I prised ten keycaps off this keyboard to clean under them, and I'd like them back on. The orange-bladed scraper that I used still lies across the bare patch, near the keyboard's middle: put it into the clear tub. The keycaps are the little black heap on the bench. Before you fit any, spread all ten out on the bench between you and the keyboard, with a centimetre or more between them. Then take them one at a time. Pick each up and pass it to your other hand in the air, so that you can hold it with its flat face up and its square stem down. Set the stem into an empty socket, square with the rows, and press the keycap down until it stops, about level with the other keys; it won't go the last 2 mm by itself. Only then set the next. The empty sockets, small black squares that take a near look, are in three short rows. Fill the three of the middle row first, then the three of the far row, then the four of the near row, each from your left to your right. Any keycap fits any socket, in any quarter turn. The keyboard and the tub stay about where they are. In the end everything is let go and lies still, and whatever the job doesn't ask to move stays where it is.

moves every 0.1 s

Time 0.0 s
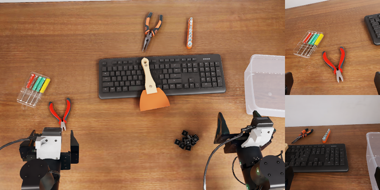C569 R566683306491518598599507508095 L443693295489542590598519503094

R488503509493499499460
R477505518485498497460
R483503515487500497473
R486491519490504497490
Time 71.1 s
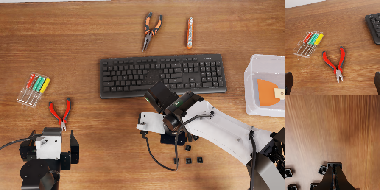C569 R522716298497600504511497599004 L443694295489542590598519503094

R488503493500484499500
R493506496499490498500
R496507500499495498500
R496509500499497498500
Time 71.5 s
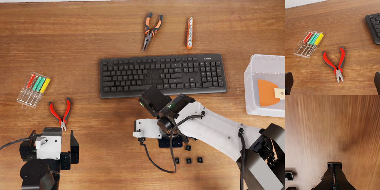C569 R521719296499600501498499600004 L443694295489542590598519503094

R496507501499498499500
R496506501
R496506501499499499500
R497506500
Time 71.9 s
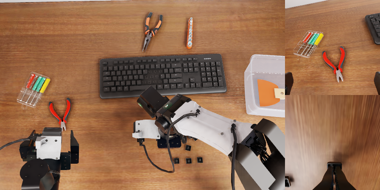C569 R520722296500600499497501600004 L443694295489542590598519503094

R497505500499500499500
R496501501
R496499501
R495498501
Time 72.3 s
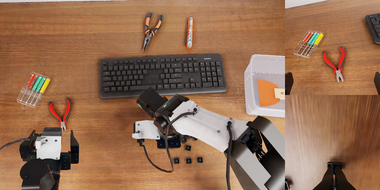C569 R521724296502600498497502600004 L443694295489542590598519503094

R496498501
R496498501
R497498501
R498499501
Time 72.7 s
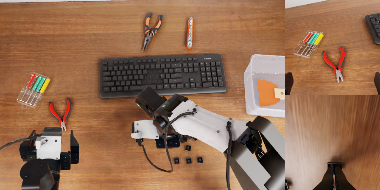C569 R520724296501600498497502600004 L443694295489542590598519503094

hold
hold
hold
hold
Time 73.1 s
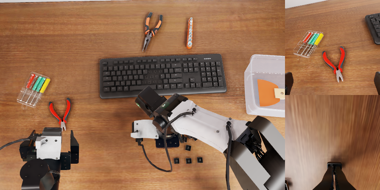C569 R519724296501600499497501600004 L443694295489542590598519503094

R500500499500500499512
R500500499500499499512
R501500500500500499507
hold
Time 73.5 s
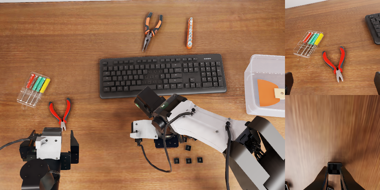C569 R519724296501600499497501600015 L443694295489542590598519503094

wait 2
R496491507503500502500
R490483512506500505500
R500475510506502505500
R512470504504503504500
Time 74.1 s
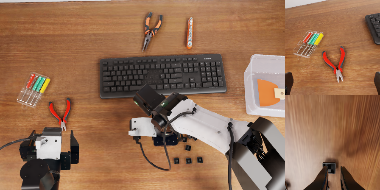C569 R518720298499600501497499600015 L443694295489542590598519503094

R527474500504506503500
R534485498504508503500
R538496493502507501500
R534500491501505500500
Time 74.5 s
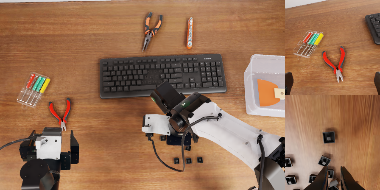C569 R527715297497600504506496600015 L443694295489542590598519503094

R525500494501503501500
R518504496501502500500
R513508497500501499500
R512510496
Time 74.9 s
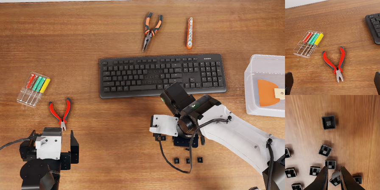C569 R531716297497600504509496599015 L443694295489542590598519503094

R512510496498500498500
R512511495497500498500
R512512494497500498500
R512513493497500498500
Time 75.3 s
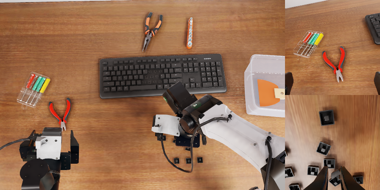C569 R533718297498600503510497599015 L443694295489542590598519503094

R511512493497500498500
R509510494
R508508495
R507506495
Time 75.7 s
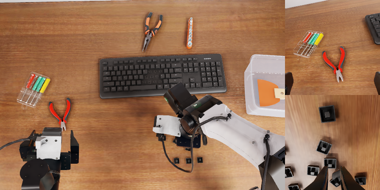C569 R534719297498600502511498599015 L443694295489542590598519503094

R506506495
R506506495
R506506495
R505504496
R503502497
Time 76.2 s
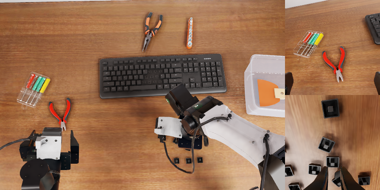C569 R535720296499600501511499599015 L443694295489542590598519503094

R501501498
hold
hold
hold
R500502500
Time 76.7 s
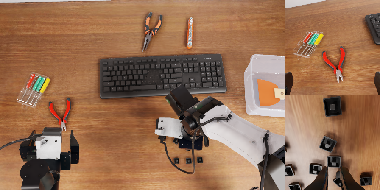C569 R536721295499600501510499599015 L443694295489542590598519503094

R499505500499501499500
R500508500
R500510500
R499509500498501498500
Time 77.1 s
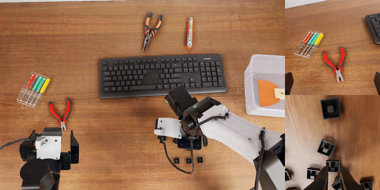C569 R535723295500600500510500599015 L443694295489542590598519503094

R501506498498501498500
R500504499
hold
hold
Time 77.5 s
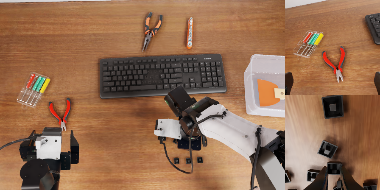C569 R536724295501600499510501599015 L443694295489542590598519503094

R499500500500501499490
R499500500500501499490
hold
hold
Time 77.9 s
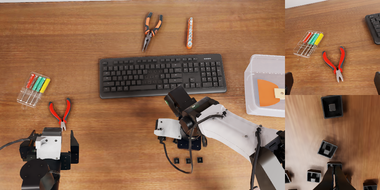C569 R536724295501600499511501599004 L443694295489542590598519503094

hold
hold
R495493508503500502500
R490485515506500504500
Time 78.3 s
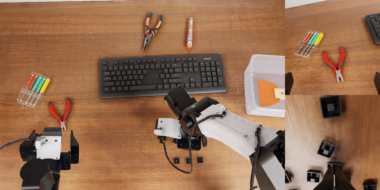C569 R536724296501600499512501599004 L443694295489542590598519503094

R489476513506500504500
R489468509505500504500
R480472495504496504500
R469478487505492505500
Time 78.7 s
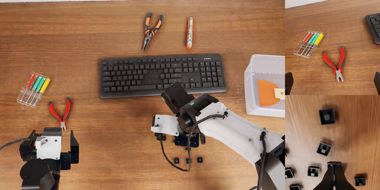C569 R533719297500600501511499599004 L443694295489542590598519503094

R467484482504490505500
R471491482502492503500
R475495485501494503500
R478497487501495502500
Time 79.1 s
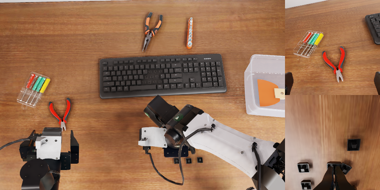C569 R524718289499600502499498600004 L443694295489542590598519503094

R483499491500496502500
R488503495500498501500
R491505500500499501500
R493505502500500501500
